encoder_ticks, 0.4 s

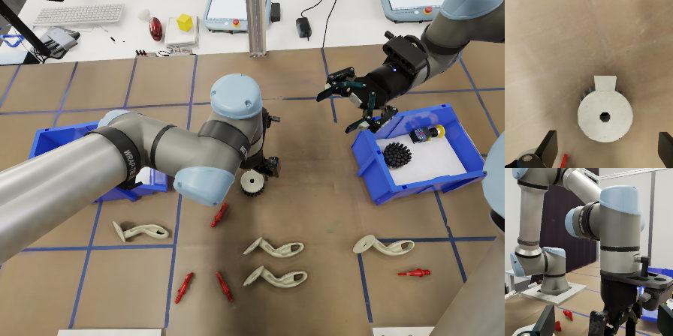R joints 77 -50 69 -19 -42 -180, 526 -150 271, -50 87 0, 87 50 0, 90. L joints -113 -110 -104 -56 91 -7, 478 24 91, 1 -1 -100, -27 -96 1, 89. Camera 227 -10 687, 41 4 -91, -2 -100 -6
2929,1474,2838,1826,1565,0,90,762,791,869,1414,3079,1964,89

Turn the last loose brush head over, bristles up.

2931,1475,2835,1827,1566,0,90,762,736,835,1502,3079,1966,90
